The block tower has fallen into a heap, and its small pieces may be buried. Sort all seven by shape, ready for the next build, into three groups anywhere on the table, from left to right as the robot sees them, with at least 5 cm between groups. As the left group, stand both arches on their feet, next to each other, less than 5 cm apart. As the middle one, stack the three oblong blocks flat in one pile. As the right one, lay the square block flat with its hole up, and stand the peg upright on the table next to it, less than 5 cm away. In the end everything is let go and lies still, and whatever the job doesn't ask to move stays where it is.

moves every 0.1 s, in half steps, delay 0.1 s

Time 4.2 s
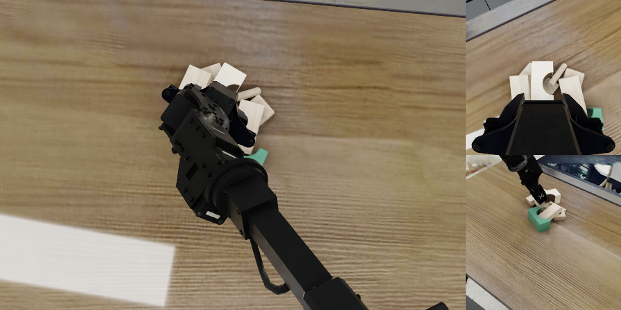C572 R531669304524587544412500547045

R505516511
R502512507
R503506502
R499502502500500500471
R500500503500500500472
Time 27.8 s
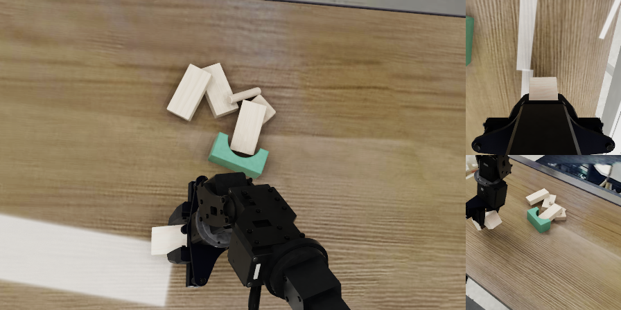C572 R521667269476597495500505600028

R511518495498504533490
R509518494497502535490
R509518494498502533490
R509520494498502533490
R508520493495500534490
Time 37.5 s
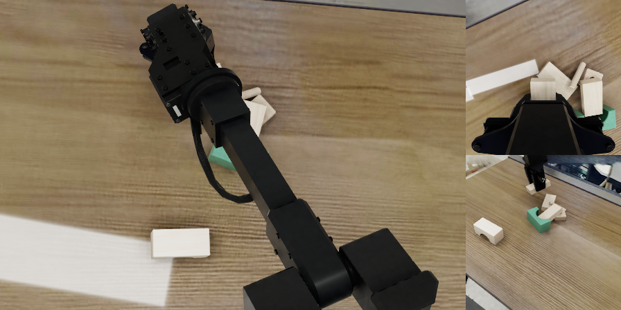C572 R525668311522597512412515544027

hold
R517496480498492503490
R534492460494484505490
R547490450494482508490
R552494449494484508490
R551496451495486506490
R551500451495486506490
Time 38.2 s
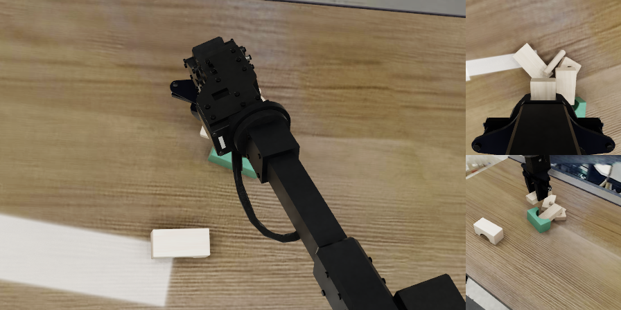C572 R533667300516598508405513529027

R553502447494484508490
R555504446494484508490
R535500469498494503490
R534504468496494505490
R541512454494484508490
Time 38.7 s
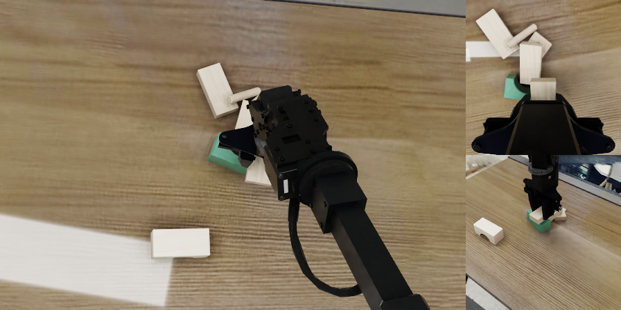C572 R544667289509599505401508514027

R553514445492484507490
R550518452494488505490
R538524461496492505490
R532522466496494505490
R526520472495494504490
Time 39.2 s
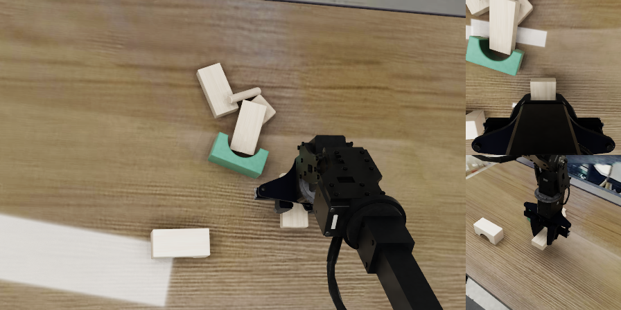C572 R554671278502600500400502499027

R516512485
R509516491499498502490
R503522492
R503524490496498502490
R503524490494498501490
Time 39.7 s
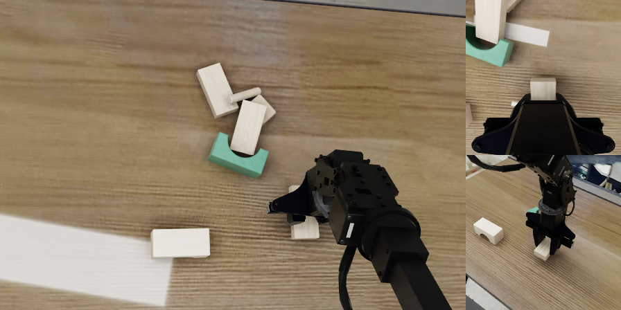C572 R556673277500600500400501495027

R503524490
R503522490494498501490
R503522490494498501490
R501518491
R500512493
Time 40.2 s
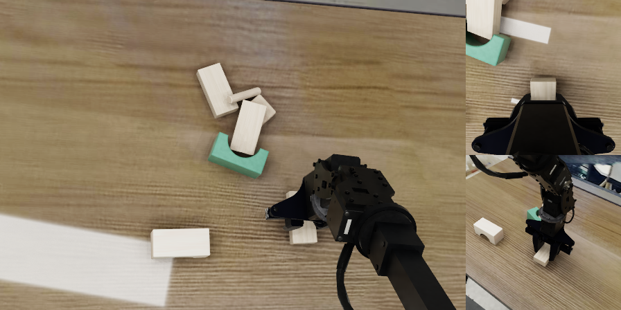C572 R557677276500600498400500493027

R500508493
R500508493
R500508493
R500508493
R501506496
R500504497
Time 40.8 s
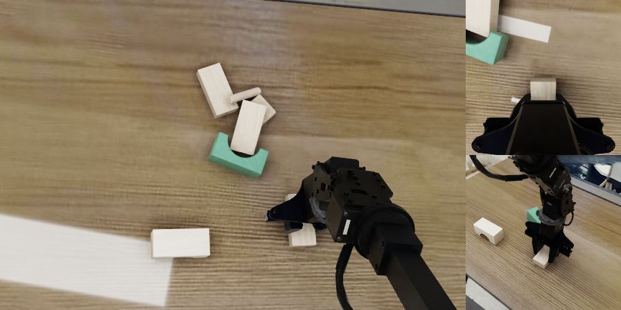C572 R557678275500600498400500493027

hold
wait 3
R499502502
R500504500
R500504500500500500518
R500502500500500500518
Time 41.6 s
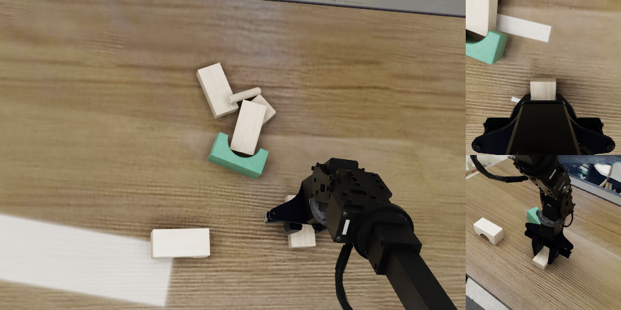C572 R557678275500600497400500494029

R500500500500500500512
hold
hold
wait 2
R498482503
R494462508503500500500
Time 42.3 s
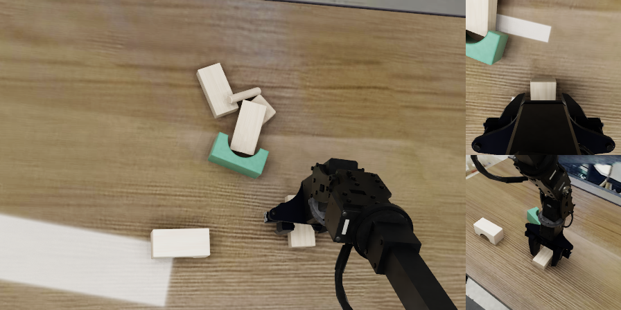C572 R557679275500600497400500494043

R487450521510506497500
R484442535517512497500
R471456550517514497500
R460470562517516497500
R466484547511508498500
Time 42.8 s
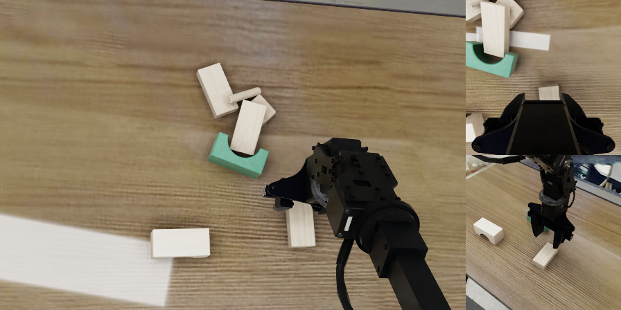C572 R554669281500600505400500506043

R467492545508508499500
R464496553511514498500
R463496554514510498500
R473498530508502499500
R478500526507504500500
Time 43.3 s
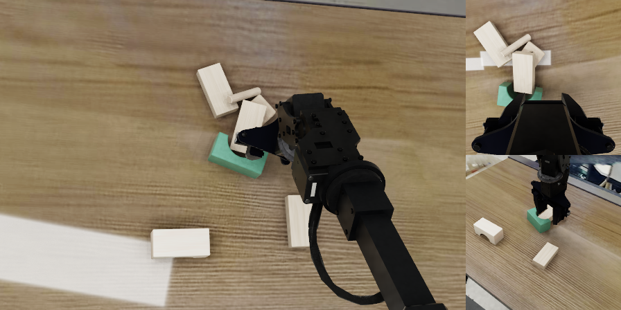C572 R546668292502599514401500516043

R480500530508508499500
R479502532508506499500
R481502526506504499500
R483502523506504499500
R486500519
